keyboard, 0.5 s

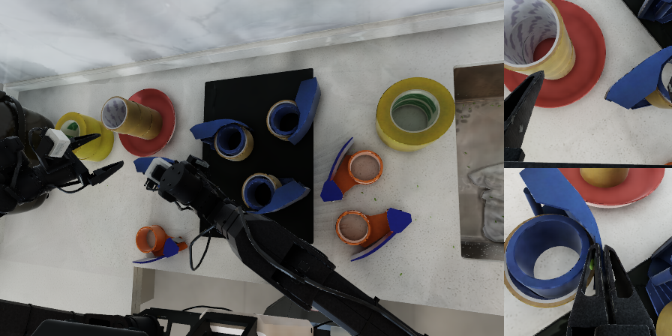R -417 615 86, -72 46 52, 58 -1 81, 3. L -564 536 117, 44 73 53, 77 0 -64, 100. Camera 719, -34 93 11, 94 34 0

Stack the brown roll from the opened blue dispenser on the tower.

R> a2 f26 e1 x3 L> d50 f72 s84 k1 q2
